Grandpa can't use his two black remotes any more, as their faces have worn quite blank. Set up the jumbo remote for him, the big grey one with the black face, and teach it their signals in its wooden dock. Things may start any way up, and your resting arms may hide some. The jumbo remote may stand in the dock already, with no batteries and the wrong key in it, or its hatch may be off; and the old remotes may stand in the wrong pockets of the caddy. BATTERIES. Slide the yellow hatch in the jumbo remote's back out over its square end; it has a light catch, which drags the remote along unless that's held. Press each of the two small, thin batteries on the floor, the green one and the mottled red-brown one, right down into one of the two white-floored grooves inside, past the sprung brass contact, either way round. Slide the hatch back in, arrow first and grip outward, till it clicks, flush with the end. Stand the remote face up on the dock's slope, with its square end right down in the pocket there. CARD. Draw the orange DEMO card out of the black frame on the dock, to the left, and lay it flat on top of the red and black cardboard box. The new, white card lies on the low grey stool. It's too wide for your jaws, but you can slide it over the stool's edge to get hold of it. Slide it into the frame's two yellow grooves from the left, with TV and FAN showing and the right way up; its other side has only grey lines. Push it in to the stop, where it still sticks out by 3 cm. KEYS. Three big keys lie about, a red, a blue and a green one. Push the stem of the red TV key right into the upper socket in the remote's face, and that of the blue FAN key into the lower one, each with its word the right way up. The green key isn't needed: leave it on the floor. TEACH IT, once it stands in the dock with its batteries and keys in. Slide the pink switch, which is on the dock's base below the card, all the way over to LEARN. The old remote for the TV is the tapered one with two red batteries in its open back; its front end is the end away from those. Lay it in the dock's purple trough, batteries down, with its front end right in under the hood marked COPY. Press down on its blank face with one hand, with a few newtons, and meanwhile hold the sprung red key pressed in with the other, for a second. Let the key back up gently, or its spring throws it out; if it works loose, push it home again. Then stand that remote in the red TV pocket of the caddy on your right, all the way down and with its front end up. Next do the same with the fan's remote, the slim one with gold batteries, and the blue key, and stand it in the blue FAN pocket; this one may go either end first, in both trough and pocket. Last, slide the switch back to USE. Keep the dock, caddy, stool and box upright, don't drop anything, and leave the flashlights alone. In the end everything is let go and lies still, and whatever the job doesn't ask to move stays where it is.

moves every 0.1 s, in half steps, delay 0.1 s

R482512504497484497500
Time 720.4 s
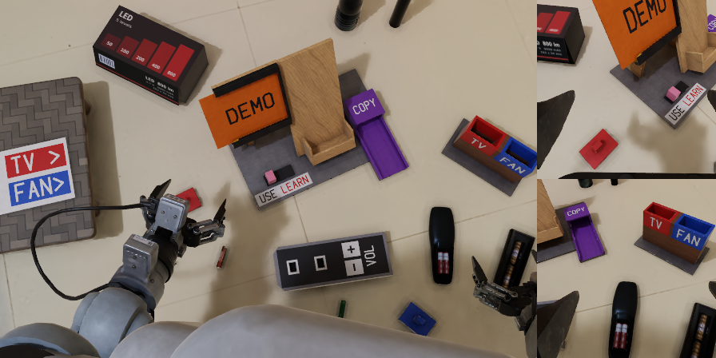C576 R599745281491561579599501510102e604651144 L472744308530557576594497466101e416668173

R465526508494470493500
R441542512493450487500
R420554510491436486500
R414558512488430484500
R413560514488428484500
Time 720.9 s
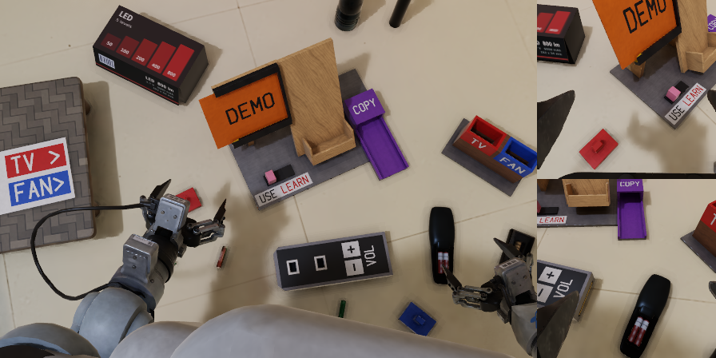C576 R584755282467567566587494549102e616653157 L472744308530557576594497466101e416668173

R413560514490428484500
R413560514490428482500
R411560513488426482500
R407558516488426484500
R415556514488430484500
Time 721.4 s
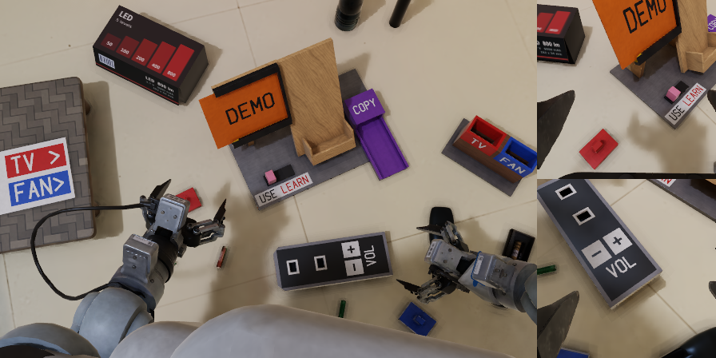C576 R561772281446581525534493594102e624668184 L472744308530557576594497466101e416668173

R420554510490432484500
R444540507493448487500
R462528505494464491500
R488516501497482495500
R493504504
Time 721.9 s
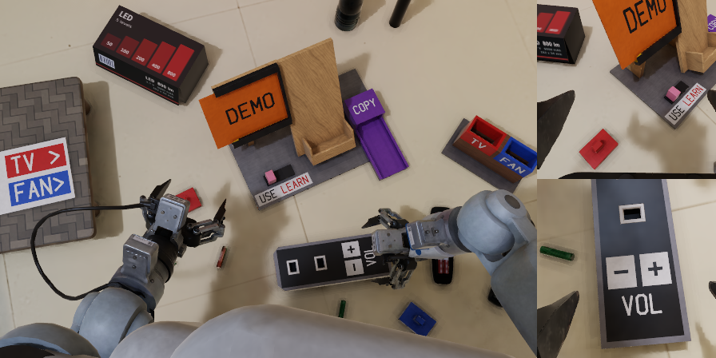C576 R546782281452587494487500599102e617682209 L472744308530557576594497466101e416668173

hold
hold
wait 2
R488516494
R477532491
R474534487499500502500
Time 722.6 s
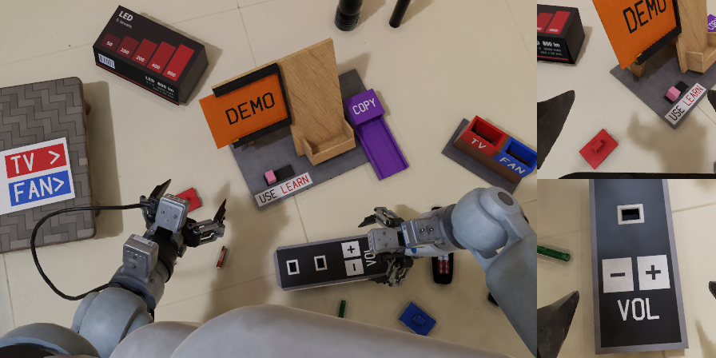C576 R545784282452588494486499599102e615684210 L472744308530557576594497466101e416668173

R481532488
R486530493
R482528492
R480534492
R476542493
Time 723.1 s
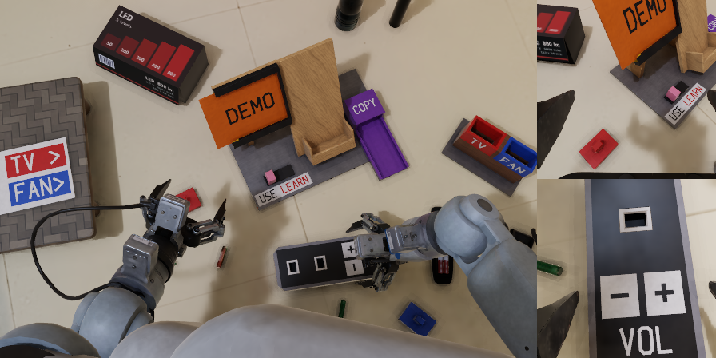C576 R540792280452587493486500599102e611687211 L472744308530557576594497466101e416668173

R480536492
R486526495
R495514497500500500460
R498504499500500500460
R500500500500500500460
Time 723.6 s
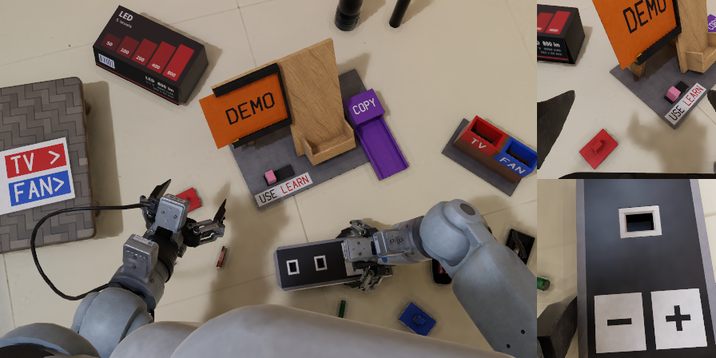C576 R537798279451587493486500599090e607690213 L472744308530557576594497466101e416668173

R500500500500500500460
R500500500500500500460
R500500500500500500460
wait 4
R500474498 L500510500499512496500
R499448496 L500520500498522492500
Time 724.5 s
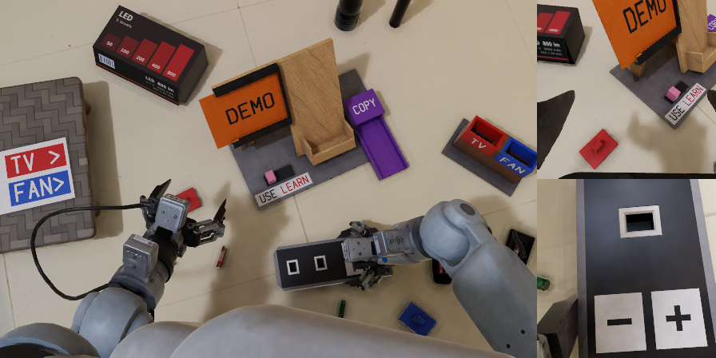C576 R537798279452587493486500599088e608689212 L473744307532557576593496464101e414668175

R487432505520486506490 L506530499495538481500
R476430514539472509490 L527530494493550469500
R467440516552464512490 L522534499492556467500
R462450521561460516490 L530534497492558465500
R459456518561458516490 L529536499494556464500
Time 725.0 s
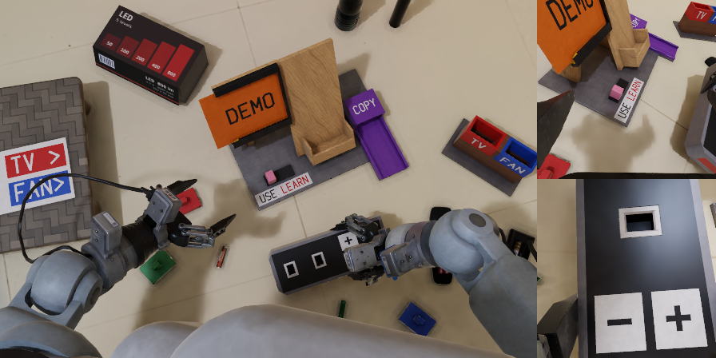C576 R533783284446584510467468589088e615684206 L482749305574546550565471430101e399671194

R463460519561458515490 L532534497491556463500
R462458521561458516490 L529532493492556465500
R463460519561460516490 L531524491494556466500
R468462520561460515490 L522520491496542474500
R466460520559460515490e513490538 L514514497496528484500
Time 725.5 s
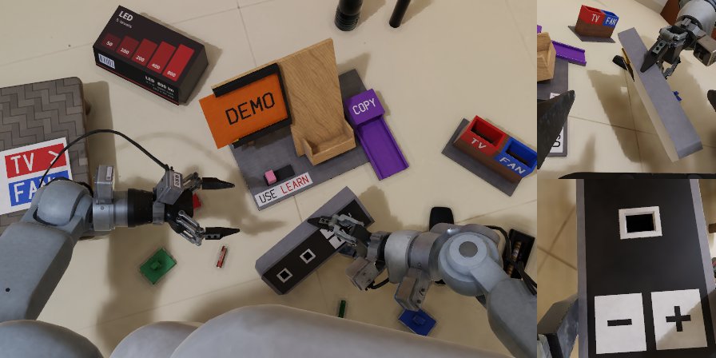C576 R523772291427562529448422536088e619680203 L491753300598517501509454412101e400686227

R466458529561460515490e511492555 L504510499496512493500e501500555
R470458532563458514490 L501504506e483486533
R468458532561460515490 L497508495
R467458534563460514490 L499504496
R467456534563460514490 L500500502
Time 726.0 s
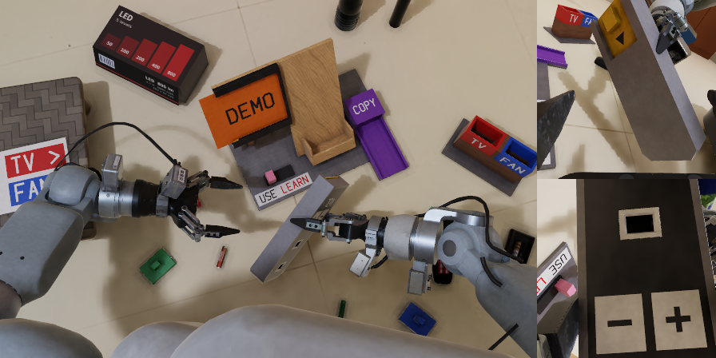C576 R513760297409534525459415468088e618681216 L493754299599512492499452412101e402687239

R467456534563460514490 Le484486518
R470456530561462515490 Le480482521
R471458525559462515490 L499504494
R480470519545472510490
R488480517532480507490
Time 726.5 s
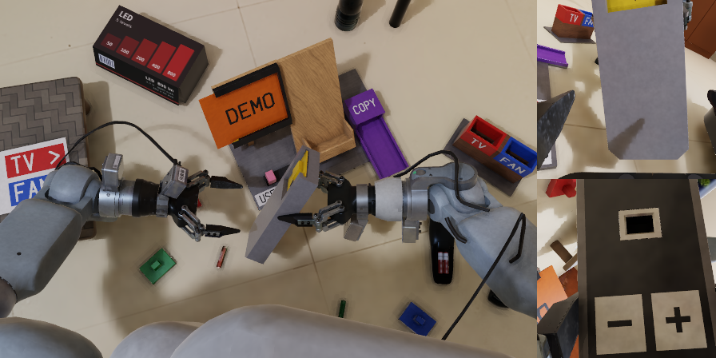C576 R504748303401512502491444417088e610684234 L493754300599512492499452412101e400686241

R497490505515490505490 Le487486515
R499496506 Le487488515
hold
hold
R498496500
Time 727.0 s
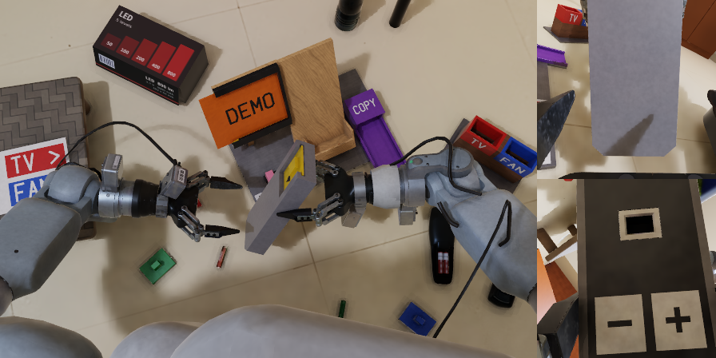C576 R503747304401510497498453412088e607685239 L492754299599512492499452412101e399684242

R498496500
hold
hold
hold
hold
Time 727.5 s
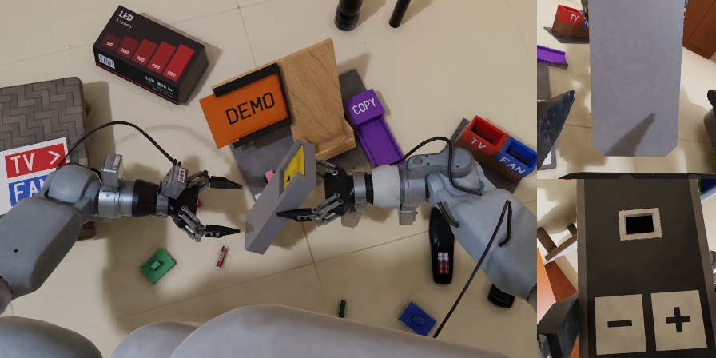C576 R503746304401510497498453412088e607685239 L493754300599512492499452412101e399684243

L515502501
L529502501502502500500
L534502498
L533500499
L530500497e501498512
L532500495e499498515
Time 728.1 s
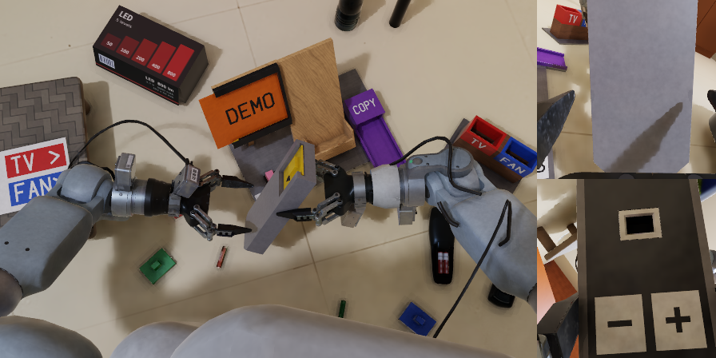C576 R503746304401510497498453412088e607685239 L498755300599512492499453412101e401686244

L535502492
L541502492
L538502495
L526500496
L512500499500500500460
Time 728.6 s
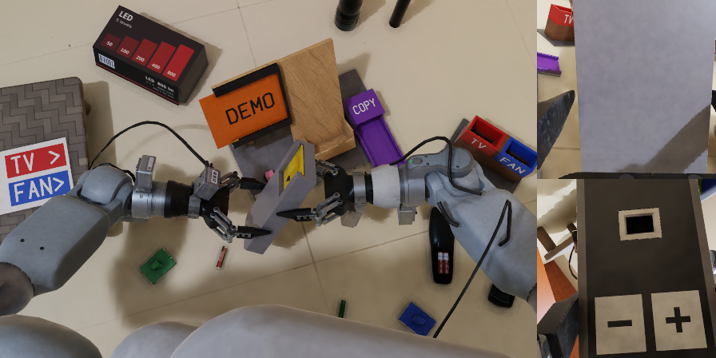C576 R503746304401510497498453412088e607685239 L507756299599512492498453412101e403687245

L505500497498500500460
L505498497498500500460
L504500499500500500460
L504500499500500500460
L504500499500500500460
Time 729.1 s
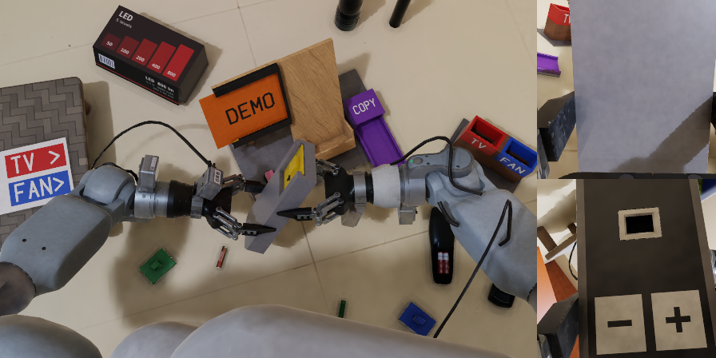C576 R503746304401510497498453412088e607685239 L507756299599512492498453412088e403687245

hold
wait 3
R498500499500500500515
R498500499500500500515
R500500498500500500513
R504504501500500498505
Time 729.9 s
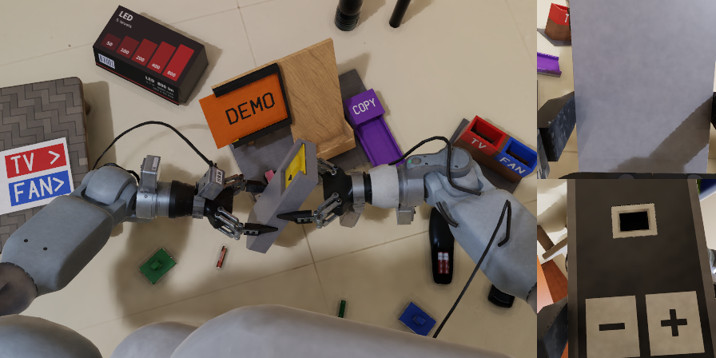C576 R502746304400509497499453412099e607685239 L508757299599512492499453412088e403687245

R507506503
R507504503
R505502503
R528500506
R553498506500502498500
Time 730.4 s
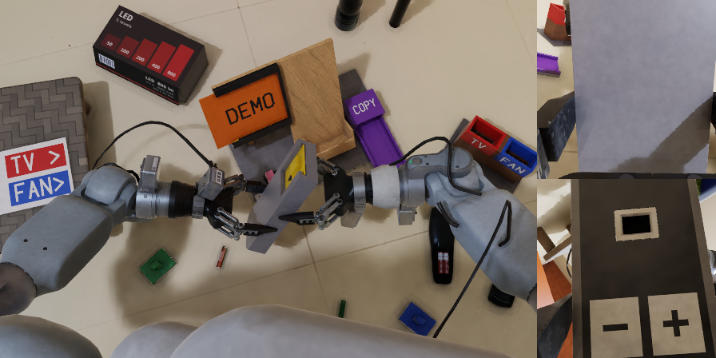C576 R503746304401509496499453412101e608684238 L508757299599512492498453412088e403687245

R578492507
R584484501
R595462484 L505472503494492508490
R604446470 L509446504488484517490
R602440462e572436458 L521422518480472529490
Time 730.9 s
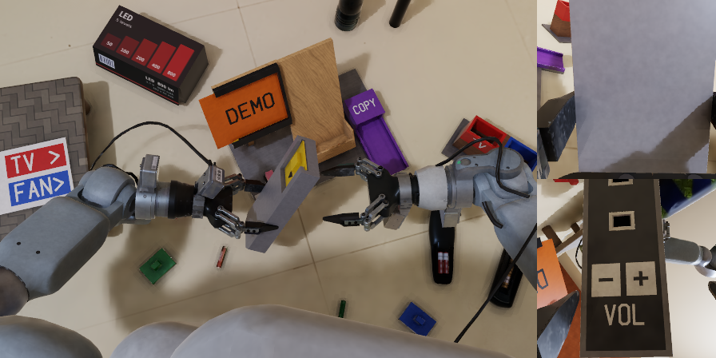C576 R524741302401511498497453412101e617678234 L508754300598518496506450414088e400684243

R589440459e563436463 L532414533475462541490
R564456465502496501500 L538412530474464549490
R540470478 L539416526473468553490
R514484491 L530434524475474561490e514508560
R506494499 L525450527479478569490e520478674
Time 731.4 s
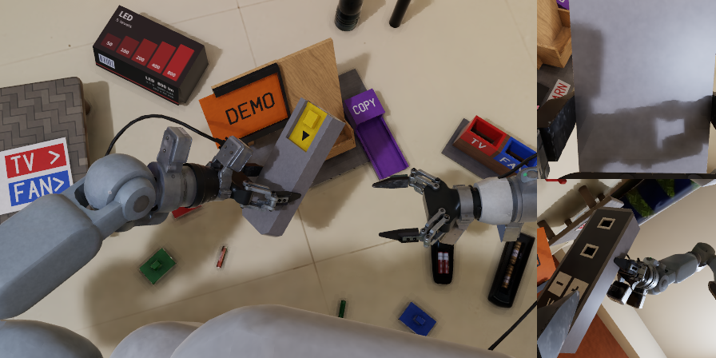C576 R542730294401510497498453412101e629666226 L512741309577561516557444440088e388673240

Re506488509 L511496510490508578490e529426758
Re507486511 L499534486496534589490e566384807
L486572475511562582490e588344798
L471602474521582571490e615332763
L460636470528590557490e617364701
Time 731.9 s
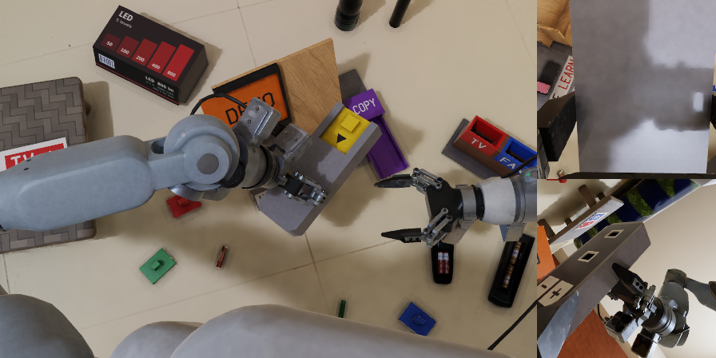C576 R542730294401510497498454411101e630665227 L521741306549587505566467433088e398663280

L456654469531592544490e616410643
L452662460524574531490e600468584
Re507486511 L462646451515544519490
Re507486513 L480622451511526510490
L487612445508518506490
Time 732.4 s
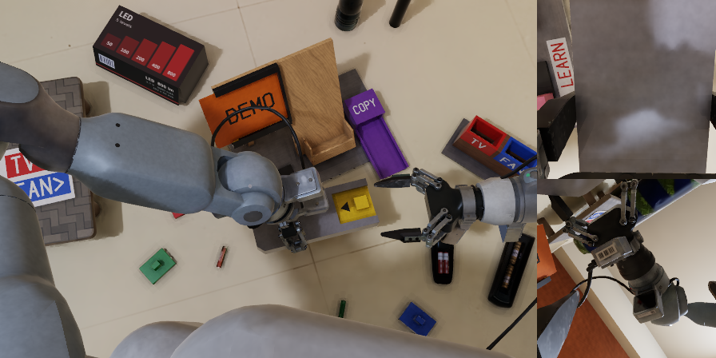C576 R542729294400509497498453412101e630664228 L517774295528596501522495403088e420653305

L487584464507512504490e551528507
L489560478505506505490e548510511
L494528501507504503490
L496510509
L498502509
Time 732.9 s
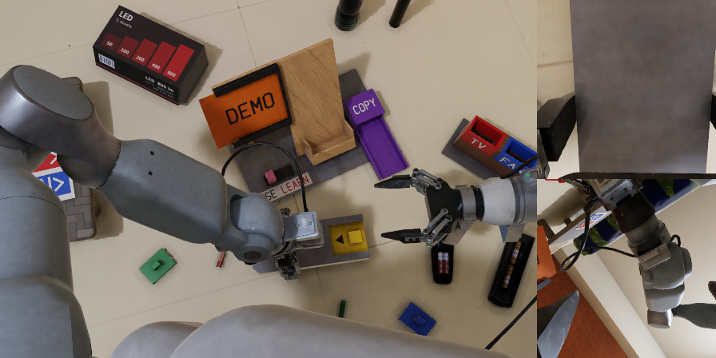C576 R542730294401510497498453412101e631663228 L515790287526597503514499401088e429659306

L498500509
L498500509
L499500506
L499500506
hold
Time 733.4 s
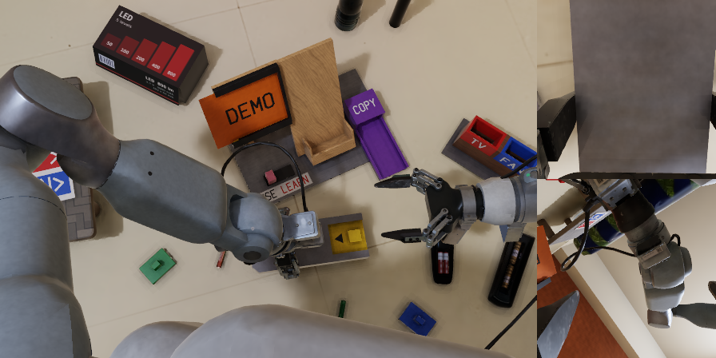C576 R542730294401510497498453412101e631663228 L515790287525597504514500401088e429659306

hold
hold
hold
L500520500
L500538500
L499540494
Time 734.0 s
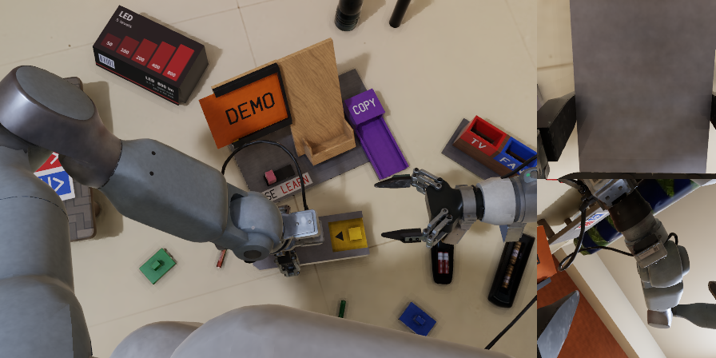C576 R542730294401510497498453411101e631663228 L515792289526597505514501401088e430660306

L498532492e529504508
L501516496e523496511
L497504503
hold
hold
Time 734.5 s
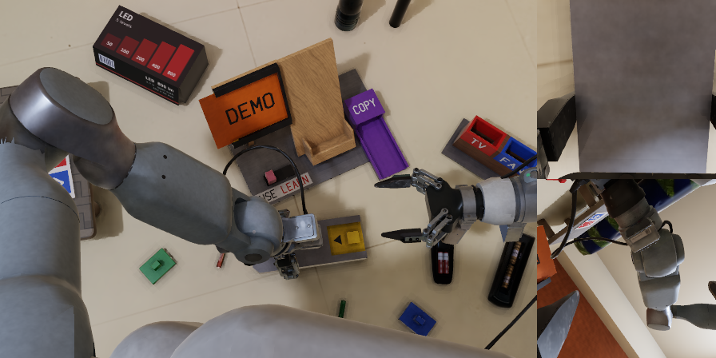C576 R542730294401510497498453411101e631663228 L515797288525597504514501401088e434661306

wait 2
R501508494489508496500
R500516490478514495500
R500530484461524493489
R498540490448534489489
R499544488443538486482
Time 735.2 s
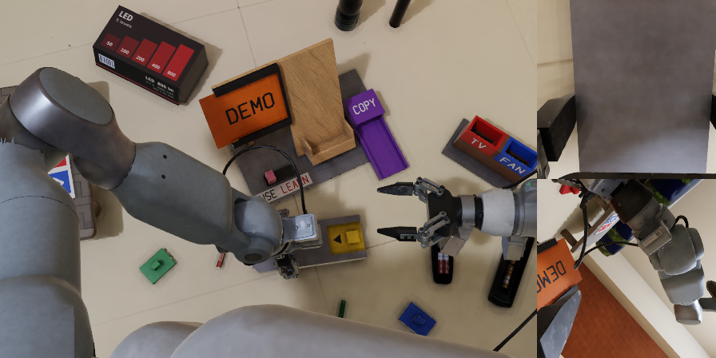C576 R543734295402516510482437425096e633660223 L515797288525597504514501401088e434661306

R495542489442538489488
R495542489442538489486
R495546489443538486491
R496542491444540488487
R494540491444540488490
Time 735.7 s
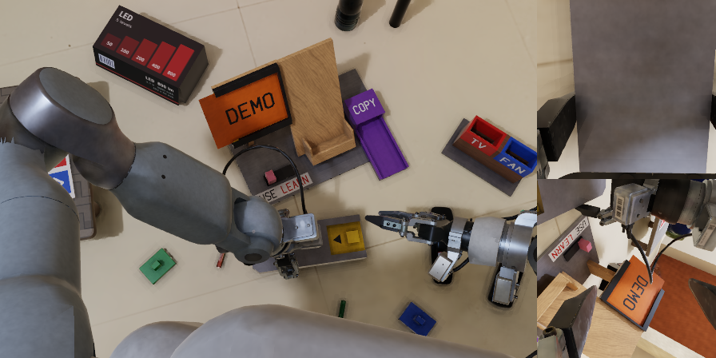C576 R545747295414540533452414480074e637654212 L515797288525597504514501401088e434661306

R494542493442538489485
R495542495444538488490
R495542497443538486486
R494542499444540488490
R497540505446540488487
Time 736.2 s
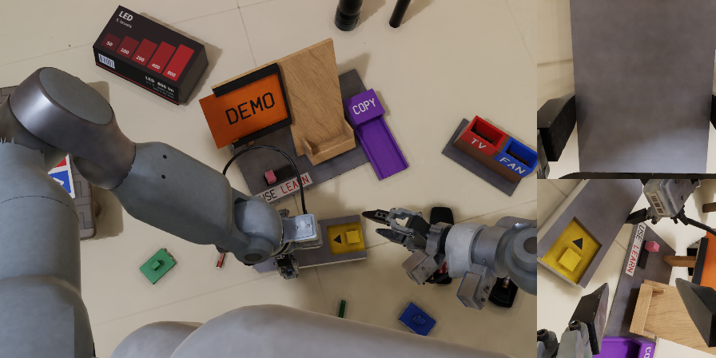C576 R547761294435569532447429546054e637655211 L515797288525597504514501401088e434661306

R501544504445540486491
R501544506445540486494e471552534
R503546505445542486500e464558539
R505544503446542488500
R506542499448538488500
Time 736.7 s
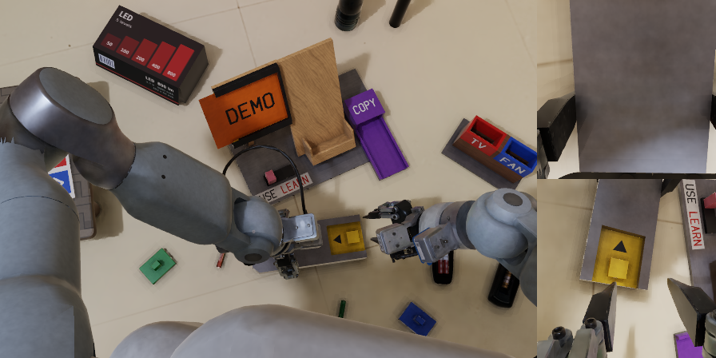C576 R548773292455589511468473591043e631665219 L515797288525597504514501401088e434661306

R507530504463528490500
R505520503474520494500
R506512501487512497500
R501504506
R501500504
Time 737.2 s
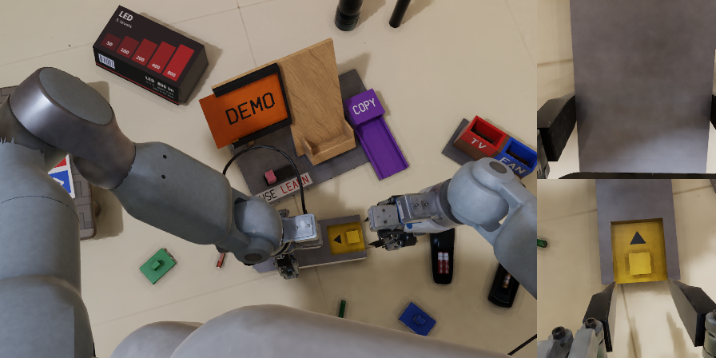C576 R549779291461592495486500599043e625671227 L515797288525597504514501401088e434661306

hold
hold
R492520500
R483538498
R475546491
R479544490
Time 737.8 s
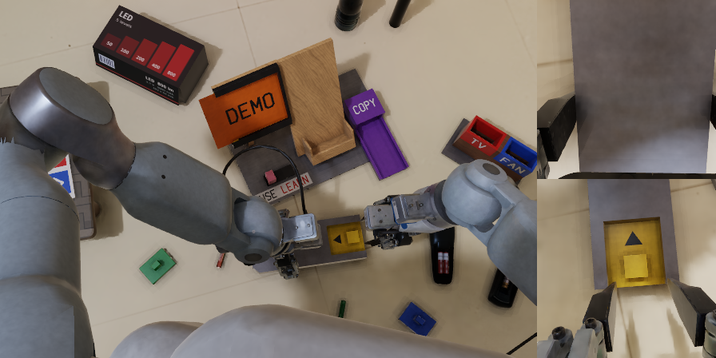C576 R547783292461592496487499599043e623673228 L515797288525597504514501401088e434661306

R484538493
R486532495
R489522496
R493514496
R495506497500498500460
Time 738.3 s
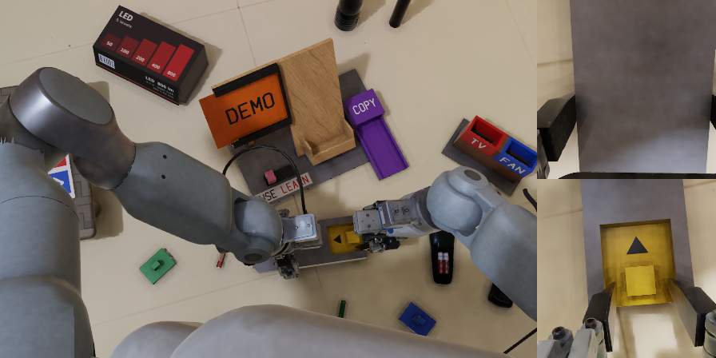C576 R544791291461592496487499599043e619677230 L515797288525597504514501401088e434661306

R495502497500498500460
R496502499498498500469
R496500499500498500478
R498500500500500500478
R498500499500500500478
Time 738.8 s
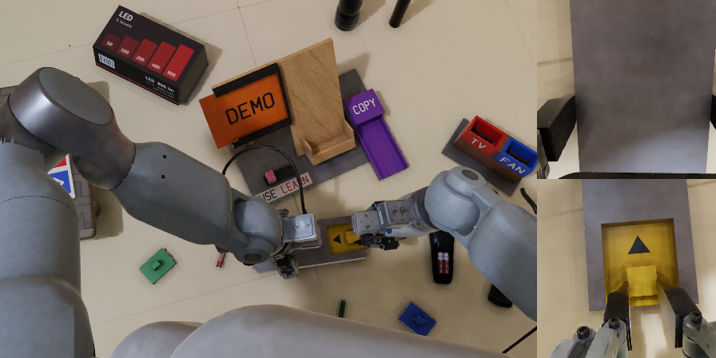C576 R544791291461592495486500599023e619678230 L515797288525597504514501401088e434661306

hold
R511500502
R523502503
R545502508
R564502510
R583504513 L496502499
R579502514 L496502499
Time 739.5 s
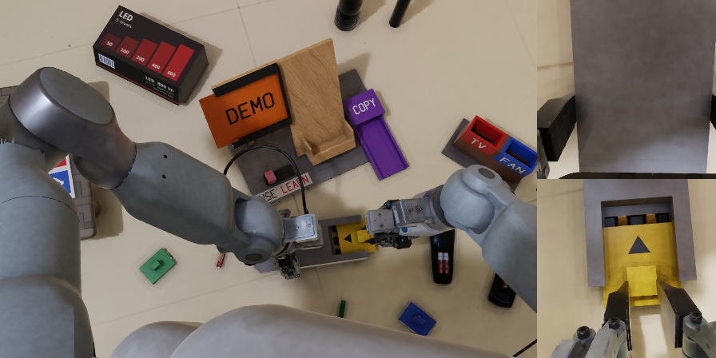C576 R552791292460592495486500599023e621676229 L516797288526597504514500401088e434661306

R564500512
R556498510
R532498507
R514498505
R503498503
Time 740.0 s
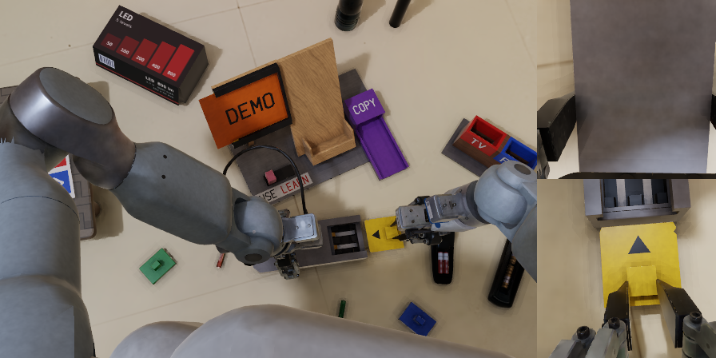C576 R564792293461592495486500599023e624673228 L515797288526597504514501401088e434661306

R503498503
R503498503
R503498503
hold
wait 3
R521490493 L500500500498500500515
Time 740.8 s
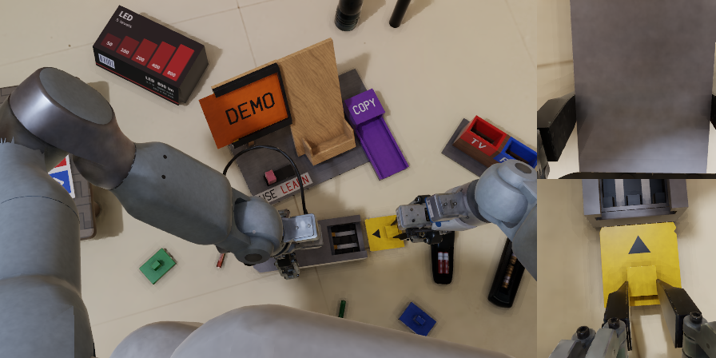C576 R564791294461592495486500599023e624672228 L515797288526597504514501401088e434661306

R542480486 L500500500498500500515
R572466473 L496478501500500500512
R582454464 L494456499500500498505e490462519
R586450462 L488438491497498497500e478450520
R576450464 L480430484498498499500
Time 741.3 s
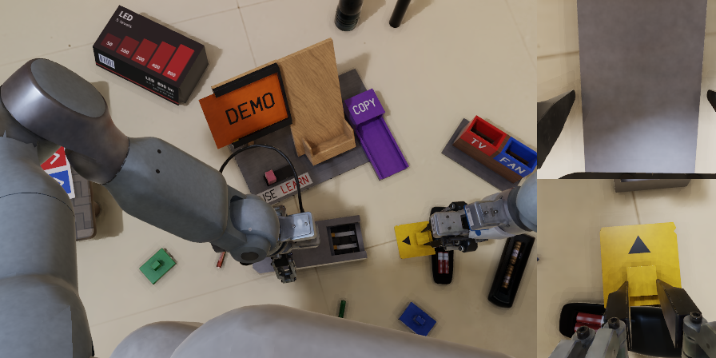C576 R580783288461592495486500599023e631664221 L513792287525597503515500401101e431658307

R551464472 L454434478500470498477
R534478480 L439436477501444496477
R509490488 L426458466501434496460
R503498493 L433472466501432494472
R495500495 L429494467501430494461
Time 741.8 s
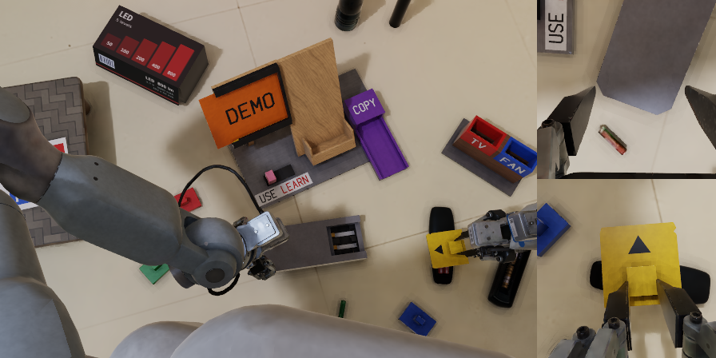C576 R591776284462592495486500599023e637656215 L497778285523596516553502416066e412654300

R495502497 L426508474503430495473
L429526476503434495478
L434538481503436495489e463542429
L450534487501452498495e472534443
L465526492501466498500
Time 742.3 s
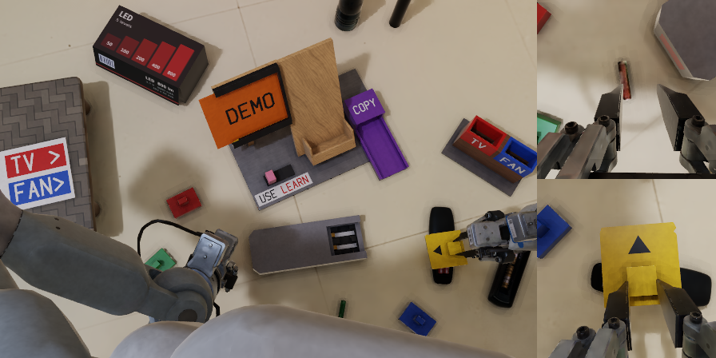C576 R590776283461592495486500599023e636656215 L479783279512594531592501461027e400662285

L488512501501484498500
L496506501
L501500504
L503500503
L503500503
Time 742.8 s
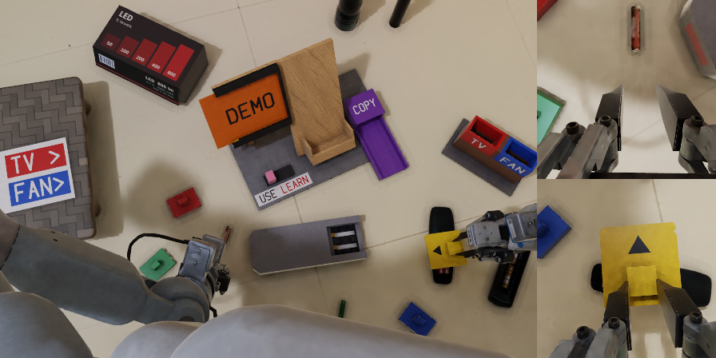C576 R590776283461592495486500599023e636656215 L476785279509594532596501471027e398664281

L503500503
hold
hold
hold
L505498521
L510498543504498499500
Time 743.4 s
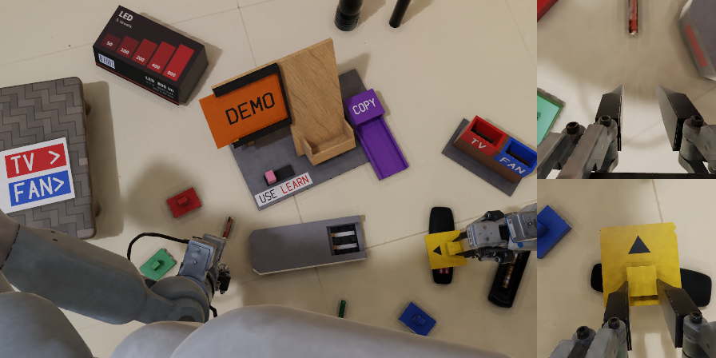C576 R590776283461592495486500599023e636656215 L476786279510594532596500471027e398664281

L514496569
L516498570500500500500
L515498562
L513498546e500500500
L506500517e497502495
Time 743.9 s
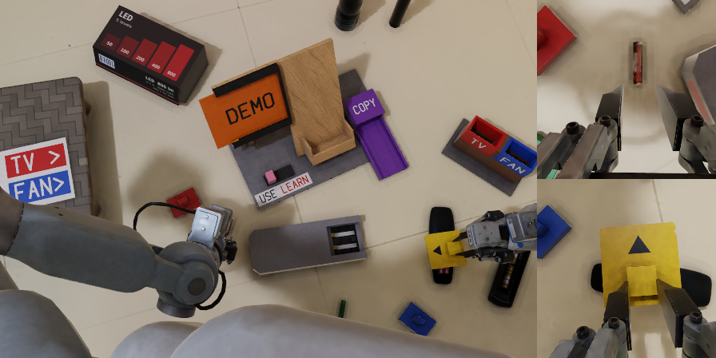C576 R590776283461592495486500599023e636656215 L479785293509594533596500471027e400663284

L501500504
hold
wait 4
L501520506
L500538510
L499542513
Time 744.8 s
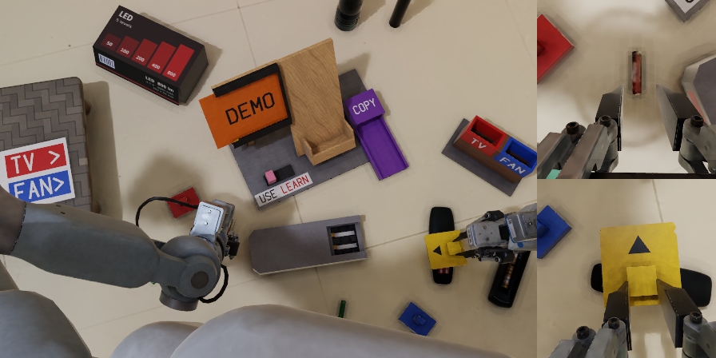C576 R590776283461592495486500599023e636656215 L480788295510594533596500471027e400664283

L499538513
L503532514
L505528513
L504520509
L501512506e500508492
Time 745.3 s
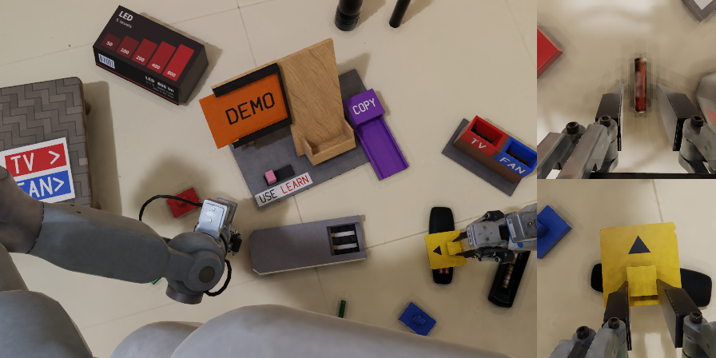C576 R590776283461592495486500599023e636656215 L480796298510594533596500471027e404668284

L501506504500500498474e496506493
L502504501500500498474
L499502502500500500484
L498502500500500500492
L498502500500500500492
